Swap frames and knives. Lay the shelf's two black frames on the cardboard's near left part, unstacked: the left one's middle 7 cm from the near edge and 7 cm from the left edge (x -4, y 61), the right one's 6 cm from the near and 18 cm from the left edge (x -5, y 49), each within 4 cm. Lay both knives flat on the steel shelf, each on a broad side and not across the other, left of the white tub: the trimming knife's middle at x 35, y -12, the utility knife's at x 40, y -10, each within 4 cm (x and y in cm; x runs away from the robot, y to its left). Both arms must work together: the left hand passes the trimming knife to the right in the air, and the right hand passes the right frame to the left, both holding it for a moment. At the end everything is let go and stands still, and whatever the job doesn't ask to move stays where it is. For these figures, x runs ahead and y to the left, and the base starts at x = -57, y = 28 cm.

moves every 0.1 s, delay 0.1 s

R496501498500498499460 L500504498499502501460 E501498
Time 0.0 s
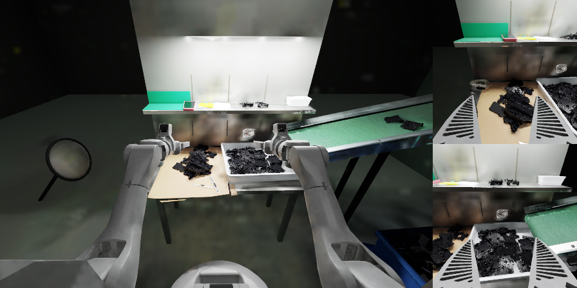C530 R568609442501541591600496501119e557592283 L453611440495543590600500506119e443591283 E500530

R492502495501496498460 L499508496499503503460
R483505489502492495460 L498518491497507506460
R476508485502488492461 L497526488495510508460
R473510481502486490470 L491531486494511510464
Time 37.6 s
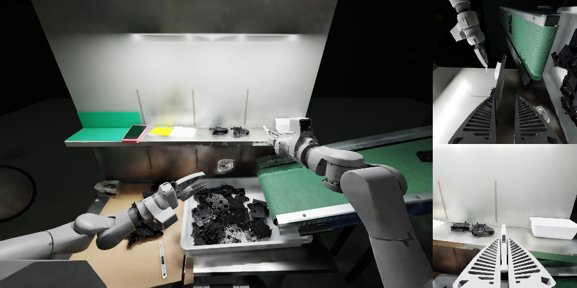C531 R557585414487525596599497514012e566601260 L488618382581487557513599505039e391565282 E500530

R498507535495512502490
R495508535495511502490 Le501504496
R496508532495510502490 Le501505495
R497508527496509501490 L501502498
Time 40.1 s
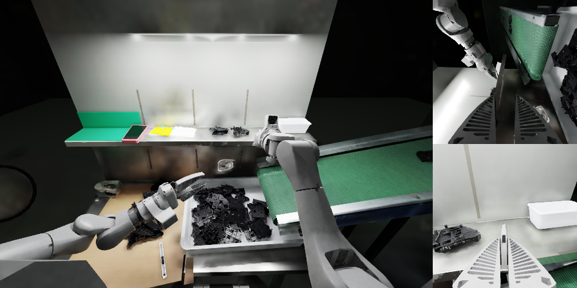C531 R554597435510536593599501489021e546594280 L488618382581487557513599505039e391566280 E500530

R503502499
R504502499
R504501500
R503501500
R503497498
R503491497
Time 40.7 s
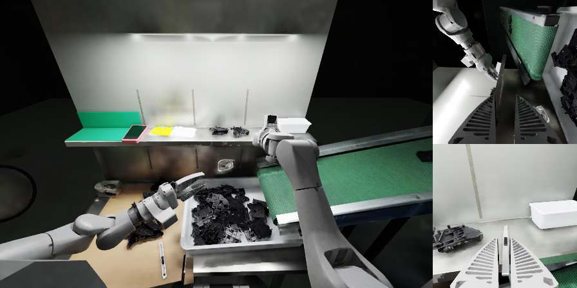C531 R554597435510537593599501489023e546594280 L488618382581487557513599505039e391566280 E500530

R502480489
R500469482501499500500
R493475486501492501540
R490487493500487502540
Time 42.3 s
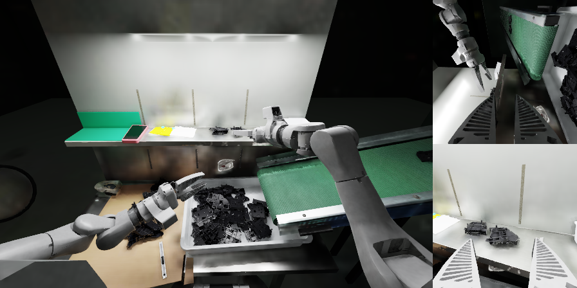C531 R535588429467535588594500535119e571593284 L488618382581487557513599505039e391566280 E500530

R495496502502498499500
R497496502
R499496502e506497503
R501496502e506497503
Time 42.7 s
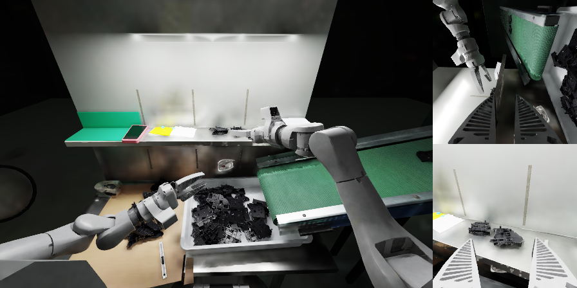C531 R532588429465534587593499538119e573593284 L488618382581487557513599505039e391566280 E500530

R503496503
R502496502
R502496502
R502497502
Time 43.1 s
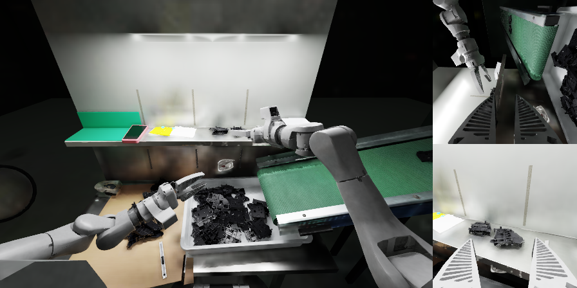C531 R533587430465534587593499537119e574593284 L488618382581487557513599505039e391566280 E500530

R501497501
hold
hold
hold
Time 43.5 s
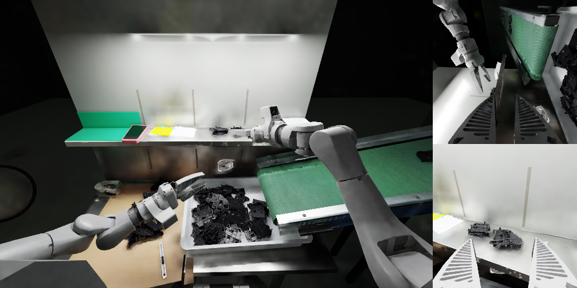C531 R533586430466534588593499537119e574593284 L488618382581487557513599505039e391566280 E500530

hold
R500503504500498500500
R501505508500497500500
R500510513
R496514516500498500500
R494515517
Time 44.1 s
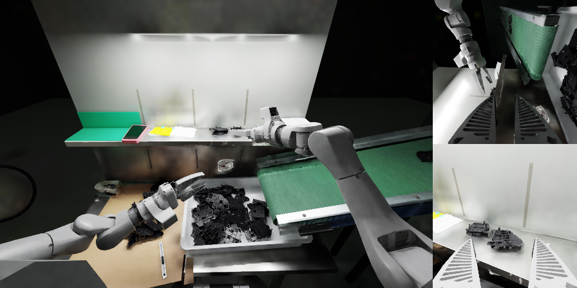C531 R532590434462534586591499540119e575591286 L488618382581487557513599505039e391566280 E500530

R496514517
R495512513
R495510511
R496508509
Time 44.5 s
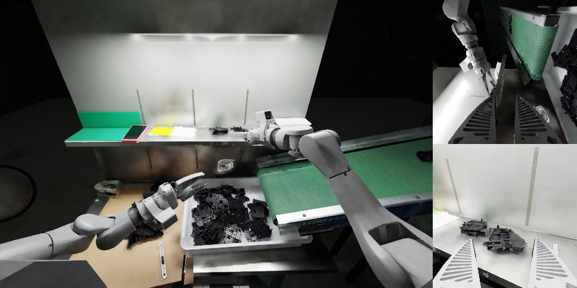C531 R530595440462534586591499540119e574591288 L488618382581487557513599505039e391566280 E500530

R497507507
R498504504
R498502501
R499500500500500500495
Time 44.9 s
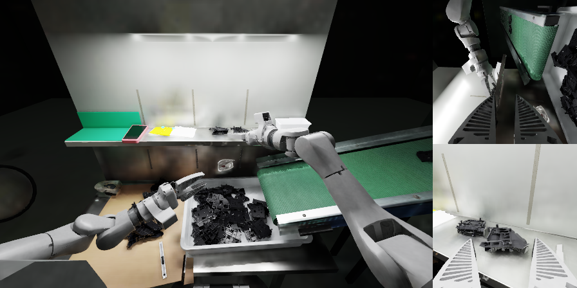C531 R530597442462533586591499540119e573590289 L488618382581487557513599505039e391566280 E500530

R499501500500500500495
R499501500500500500490
R500501500500500499490
R500501500500500500490
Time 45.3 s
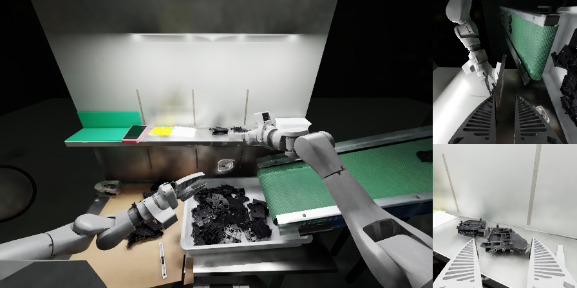C531 R529597442462534586591499541104e573590289 L488618382581487557513599505039e391566280 E500530

R500500500500500500490
R501500500500500500490
R501500500500500500490
R500500500500500500490
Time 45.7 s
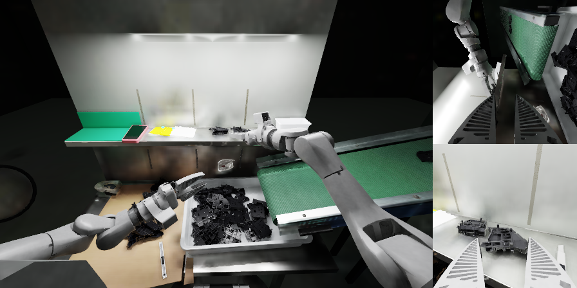C531 R529597442462533586591498541096e573590289 L488618382581487557513599505039e391566280 E500530

R500500500500500500495
R500500500500500500495
R500493500500500500495
R500485500500500500505
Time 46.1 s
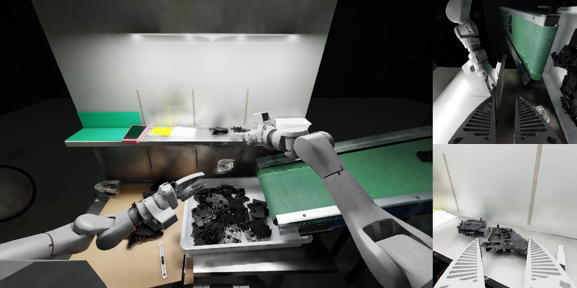C531 R529597442462534586591498541095e573590290 L488618382581487557513599505039e391566280 E500530

R501475500
R500469500
R499479500
R498491500
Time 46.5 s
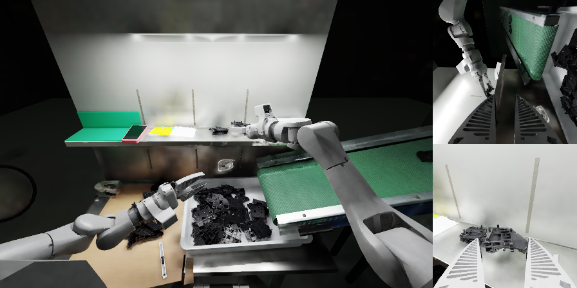C531 R530588442462534586591498541095e573588292 L488618382581487557513599505039e391566280 E500530

R499498500
R499498500
hold
hold
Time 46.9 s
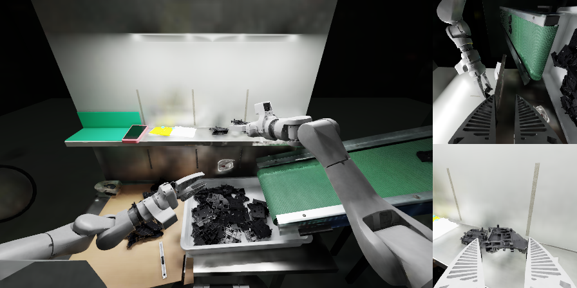C531 R529587442462534586591498541095e574588292 L488618382581487557513599505039e391566280 E500530

hold
R498499494500498500500
R497499487501496499500
R495502475502492498500
R493503466502489498500
R495503470501491498500
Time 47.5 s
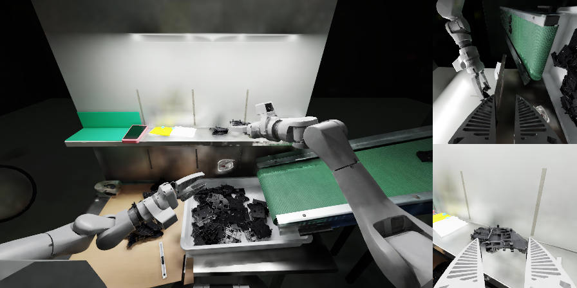C531 R526586433454532583587496550095e579589288 L488618382581487557513599505039e391566280 E500530

R494505470501491497500
R491505466502489497500
R492506463502488497500
R496506477501492498500
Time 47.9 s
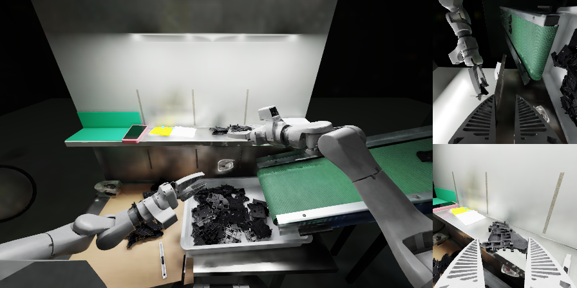C531 R523586420443532576578491562095e587590282 L488618382581487557513599505039e391566280 E500530

R494511479500492498500
R489515472500489498500
R489517468500488498500
R488522471499488497500
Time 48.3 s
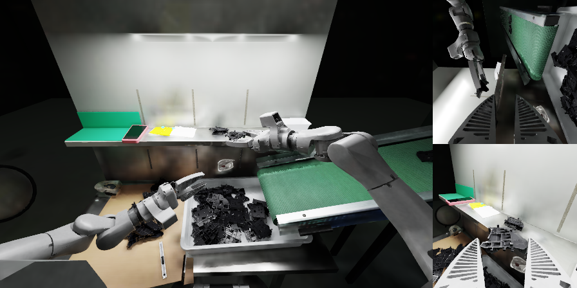C531 R519590411434533568569489572095e594589276 L488618382581487557513599505039e391566280 E500530

R487527473499487497500
R488530474499487497500
R495520485499493498500 Le501504496
R494522487499493498500 Le501504496
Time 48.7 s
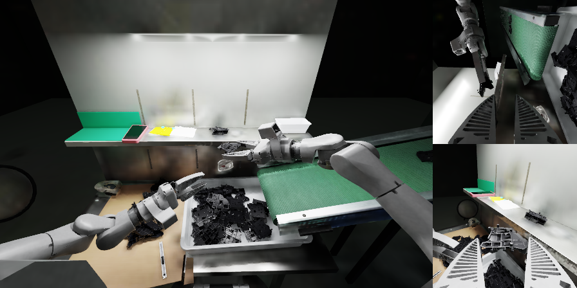C531 R514598402426535557557489582095e598588274 L488618382581486557513599505039e391566280 E500530

R489529482498490497500 L501503498
R489533481498489497500
R494519489499493498500 L499499502
R494520489499493498500 L499499501
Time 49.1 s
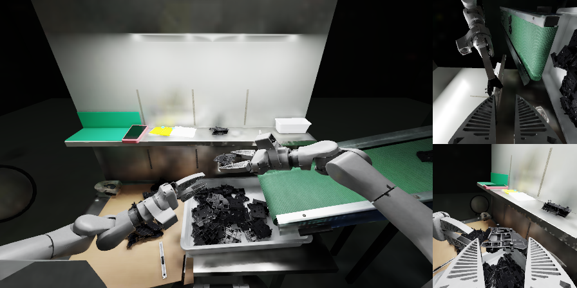C531 R510608395420538546546490588095e598587274 L488619381581487557513599504039e391567279 E500530

R490526484499490498500
R491526485499491498500
R493518490499494498500
R494515491499495498500
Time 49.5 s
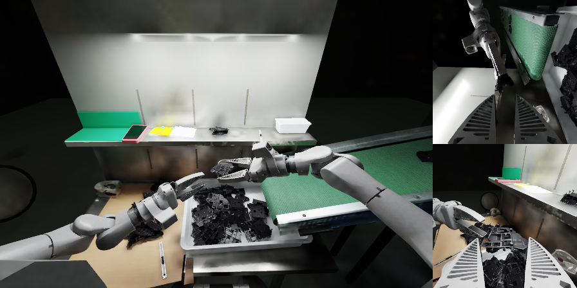C531 R506616389416541536535491593095e598587275 L488619382581487557513599505039e392567279 E500530

R497509494500497499500 L504499503
R499505498 L508499506
R500504498 L512497510
R500504498 L513497511
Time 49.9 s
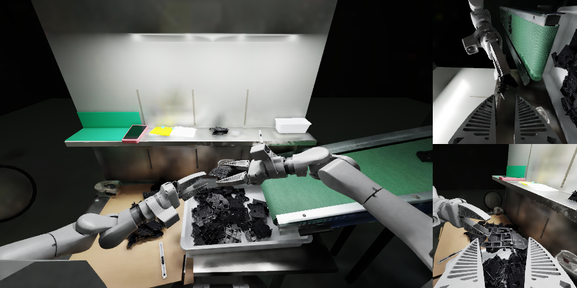C531 R505617389415541534533491594095e597587276 L491618383581487557513599504039e393568280 E500530

R500504498 L512497510
R500504498 L509499509
R500504498 L507499508
R500503499 L505499507
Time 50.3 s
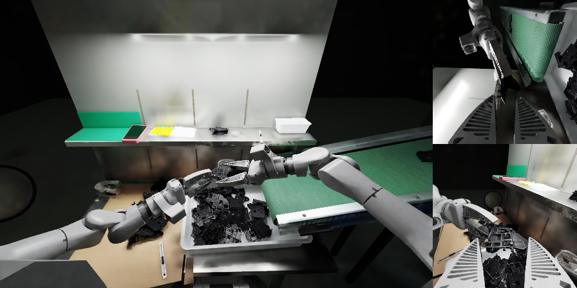C531 R505618388415541534533490594095e597587276 L495618386581487557513599504039e395569282 E500530

R500502499 L505499506
L503500504
L503500504
L503500505
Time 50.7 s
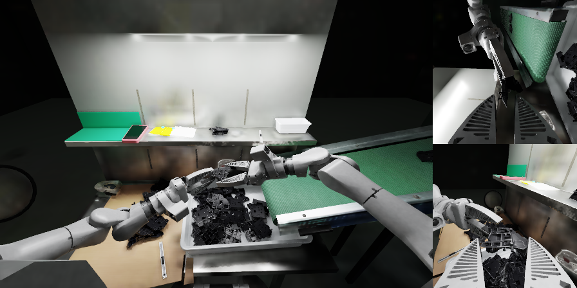C531 R505618388415541534533490594095e597587276 L497617387581487557513599504039e396570283 E500530

L503499506
L501500504
L500500502
L499501502500500500495
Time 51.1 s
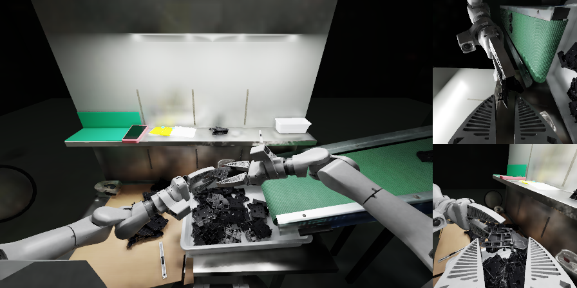C531 R505618388415542534533490594095e597587276 L498617388581487557513599504039e397570284 E500530

L499501502500500500495
L500500501500500500490e501503497
L500499500500500500490e500503496
L501502498499500500490
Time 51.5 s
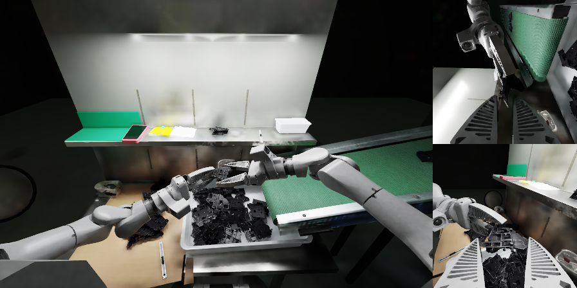C531 R505618388415542534533490594095e597587276 L498617389581487557513599504025e397571284 E500530

L500501500500500500490
L499499501500500500490
L499499501500500500491
L500499501500500500493
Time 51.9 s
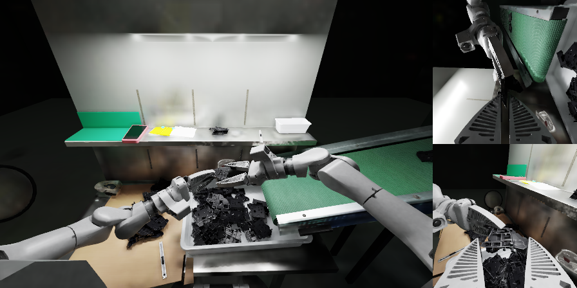C531 R505618388415542534533490594095e597587276 L498617389581487557513599504010e397571284 E500530

L500500500500500500495
L500501499500500500495
L500501499500500500495
hold
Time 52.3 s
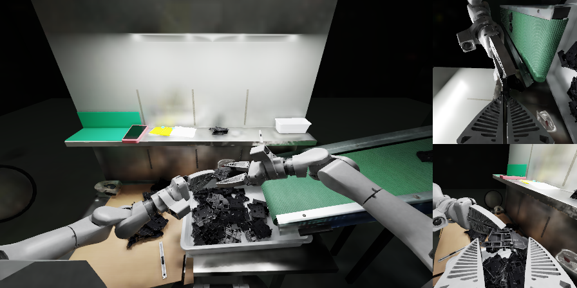C531 R505618388416542533533490594095e597587276 L498617389581486557514599504004e397571284 E500530

hold
L500501500500500500505
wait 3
R500499500500500500525
R500499500500500500525
R500500500500500500515
hold
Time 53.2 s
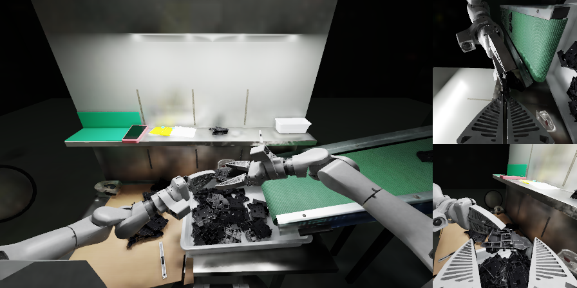C531 R505618388415542533533490594119e597587275 L498617389581487557513599504004e397571284 E500530

hold
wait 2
R504498499
R508496497
R517491493
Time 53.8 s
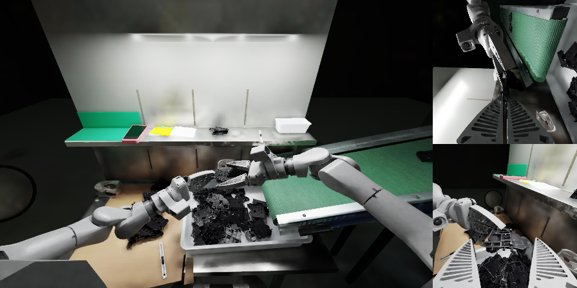C531 R506618388416542534533490594119e599587275 L498617389581487557513599504004e397571284 E500530

R524489490
R529489488
R529489487
R531493486 L496502497499498500500
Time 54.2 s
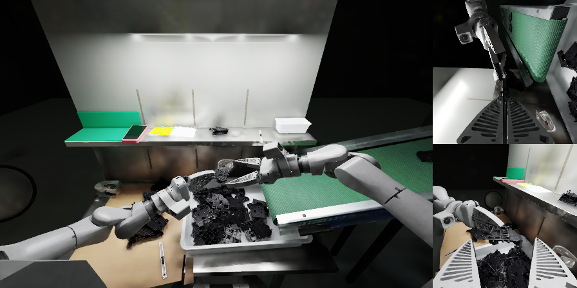C531 R517612384415541534533490594119e605584270 L498617389581487557513599504004e397571283 E500530

R533496485 L493504494499497501500
R528498486 L491505494500497501500
R528499486 L484509489499494501500
R531498486 L477513484498491501500
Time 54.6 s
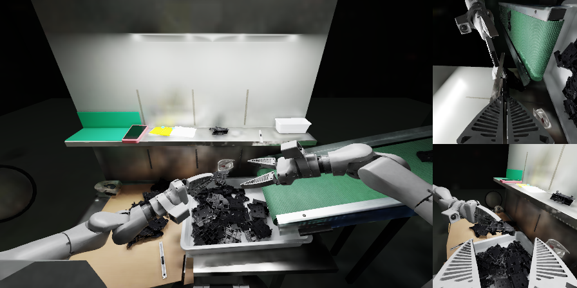C531 R529609379415541534532490594119e611580265 L495619386578488561513599504004e394571278 E500530

R530500487 L478518480497491502500
R516502492 L477518479497491502500
R505503497 L475518479497490502500
L474520477496490502500
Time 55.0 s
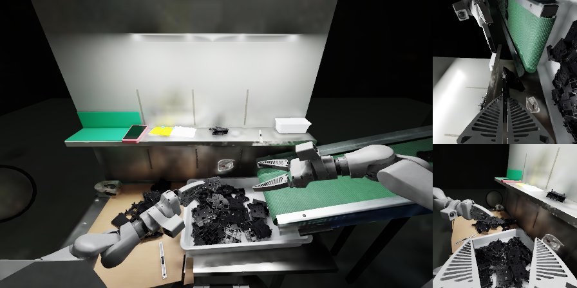C531 R536609376416542533532490594119e614578261 L485626379569492572510599501004e389570268 E500530

L482513484498494501500
Re505494500 L482512484498493501500
Re505494500 L477513483498491502500
R502501501 L475518477497490502500
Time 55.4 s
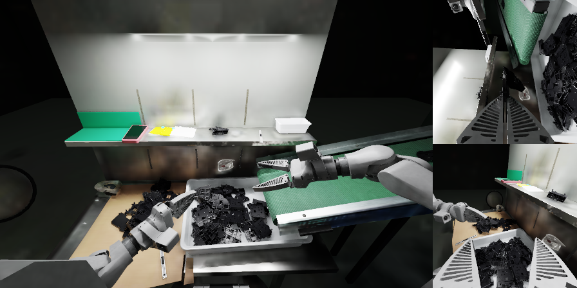C531 R537609375415542533532491594119e615577261 L477632372561496579508600499004e387569261 E500530

L482512485498493501500
L482512484498493501500
L477512483498491502500
L474517478497490502500
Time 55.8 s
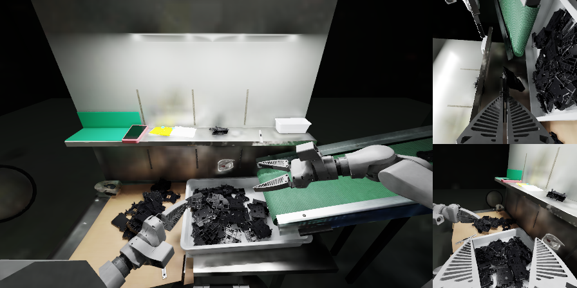C531 R537609376416542533532490594119e615577261 L469637365552500586507600496004e386568254 E500530

L483511485498493501500
L483511485498493501500
L477512483498491501500
Re504495500 L474516478497490502500
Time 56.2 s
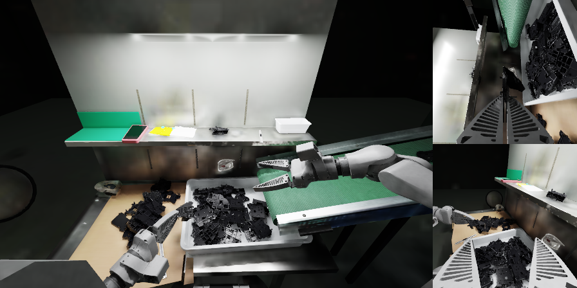C531 R537609376415542533532490594119e615576261 L461643358542503591506600494004e385568249 E500530

Re505494500 L483510485498493501500
L483510486498493501500
L477512483498491502500
L474516479498490502500e506506476
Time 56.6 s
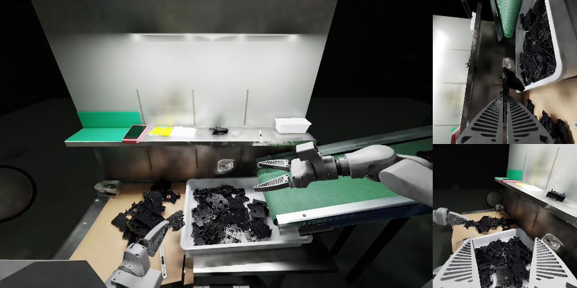C531 R537609376416542533532490594119e616575261 L452648351531507595504599491004e386569243 E500530

L483510486499493501500e505506480
L483513483498493501500
L476513482498491502500
L472517480497489503500
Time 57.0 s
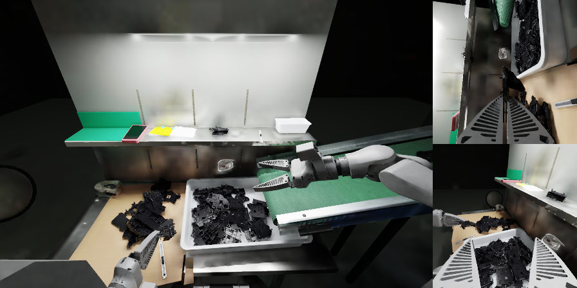C531 R537609376415542533532490594119e616575261 L444653345520510597504599489004e388571236 E500530

L481511486498492502500
L480511487498492502500e508505481
L473513485498490502500e511507477
L472519478497489502500
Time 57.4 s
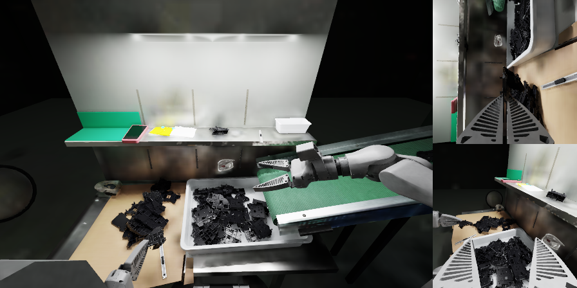C531 R537609376415542533532490594119e616575261 L435658339507513599503599486004e391574230 E500530

L482512485498493502500
L479510488499492503500
L471512486499489504500
L468516483498488504500e517509479
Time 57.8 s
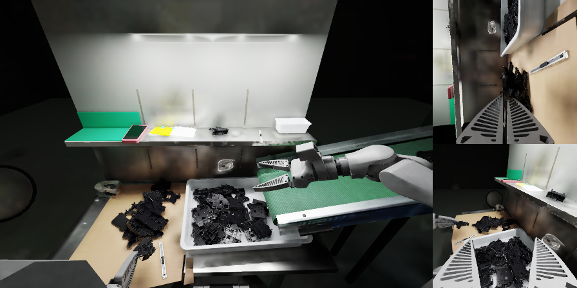C531 R537609376415542533532490594119e617575261 L426664333494516599502599484004e395576224 E500530

L479509490498492502500e513505482
Re503496501 L479511490498492503500
Re503495501 L470511492499489506500
L467510494500488506500
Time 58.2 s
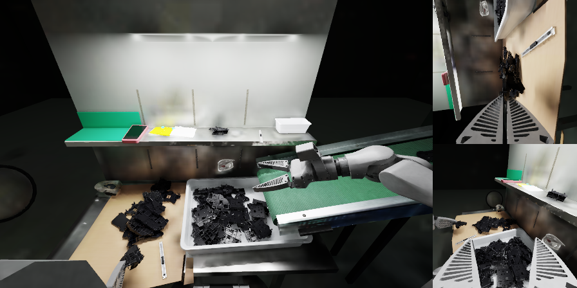C531 R537609376415542533532490594119e617574261 L416669329480518596498598481004e400580219 E500530

L467509500500489507500
L468508503500490507500e521516498
L472506504501490506500e522515498
L484507500500493503500
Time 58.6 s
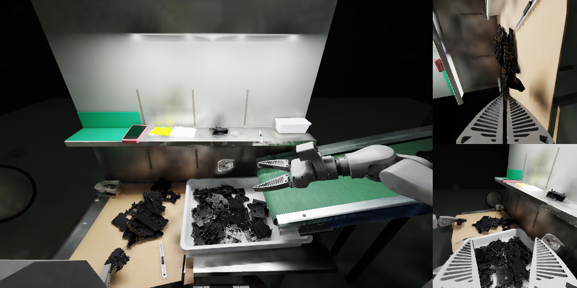C531 R537609375415542533532490594119e617574261 L403673329465516592493598481004e407585219 E500530

L492508502500497503500
L493509502
L496509502
L498508502501499500500e512507499
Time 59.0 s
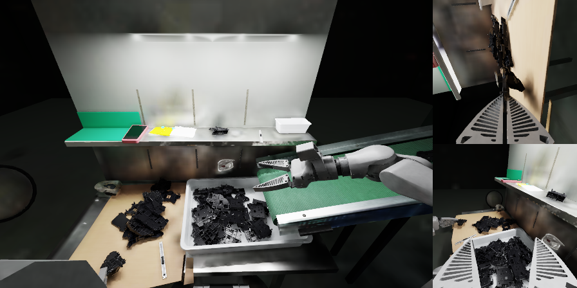C531 R537609375415542533532490594119e617574261 L401677329462515591491598480004e411588220 E500530

L498507502e513507498
L499507500
L499505501
L499504502
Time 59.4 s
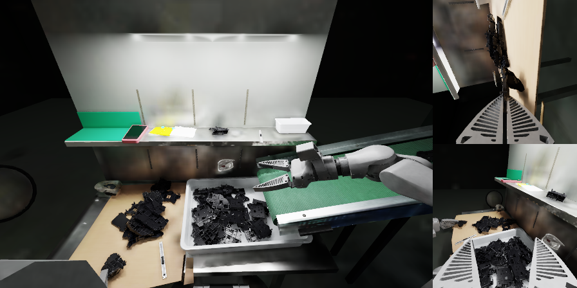C531 R537609375415542533532490594119e617574261 L400680329462515591491598481004e414590220 E500530

L499504502
L499503502e509504498
Le508503497
L501502498
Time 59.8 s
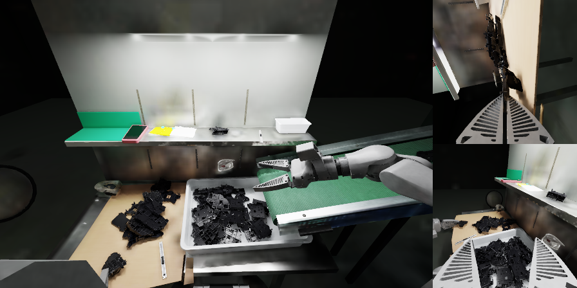C531 R537609375415542533532490594119e617574261 L400681330461514591491598481004e416591220 E500530

hold
hold
hold
L499500500500500501525
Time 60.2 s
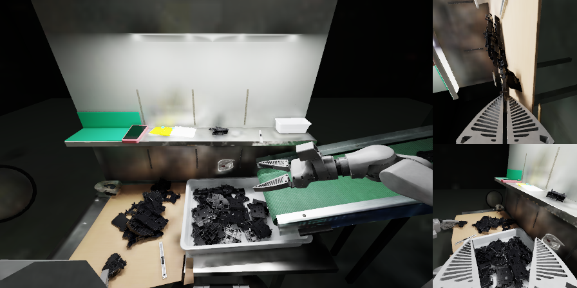C531 R537609375415542533532490594119e617574261 L400681329461514591491598481004e417592220 E500530

L499500500500499501525
L499499501500499500515
L499498501
L499499501
